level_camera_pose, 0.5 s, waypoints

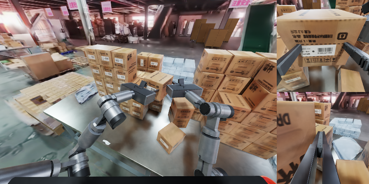R 232 315 548, -7 19 98, 100 0 7, 0. L 77 307 466, 62 30 73, 76 -1 -65, 78. Base. Head 0 36. Camera 754, 0 58 81, 100 0 0
R558579387493519598600500507000 L519577366562530573576499435078 B500500500 E500500

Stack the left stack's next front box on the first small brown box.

R561582381496519598600500504000 L522580362564530570574499433076
